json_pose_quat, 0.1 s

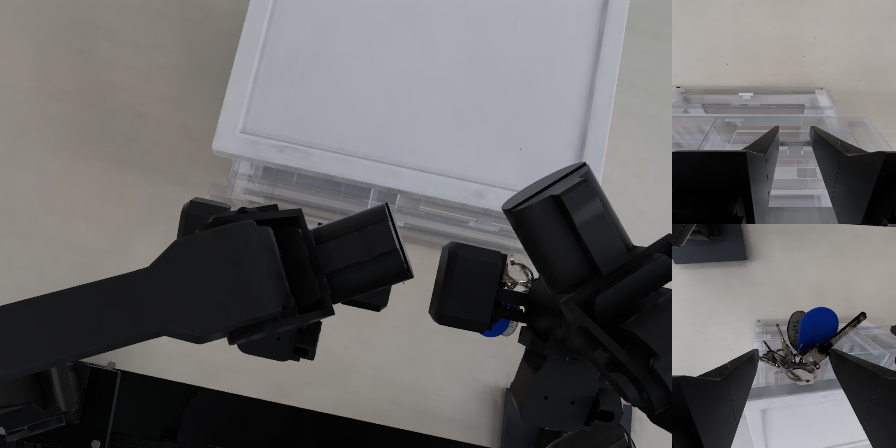R 150 -167 247, 20 13 -97, 5 99 14, 62. L 183 36 179, 37 -2 -93, 7 100 1, 26. Camera 68 -18 869, 19 3 -98, 14 -99 0
{"right": {"position": [0.150, -0.167, 0.247], "rotation": [0.096, 0.033, 0.992, 0.068], "gripper": 0.062}, "left": {"position": [0.183, 0.036, 0.179], "rotation": [0.189, 0.037, 0.981, -0.002], "gripper": 0.026}}

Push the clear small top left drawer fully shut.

{"right": {"position": [0.150, -0.168, 0.247], "gripper": 0.056}, "left": {"position": [0.168, 0.037, 0.180], "rotation": [0.188, 0.035, 0.981, -0.002], "gripper": 0.020}}
